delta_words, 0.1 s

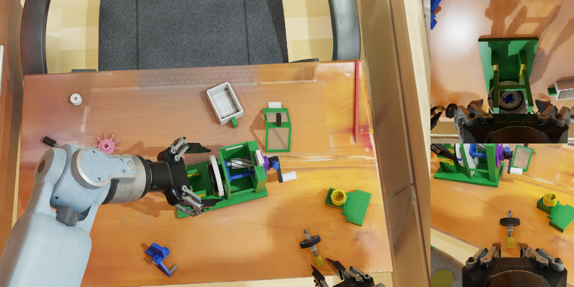R 186 1079 125, -27 78 56, 90 0 43, 27. L -1 1032 275, 68 70 20, -24 -4 97, 89. Camera 1099, 0 95 31, 100 0 0

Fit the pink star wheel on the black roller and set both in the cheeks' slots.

R left 1 down 8 away 6 tipaway 0 close 2 L right 0 open 1
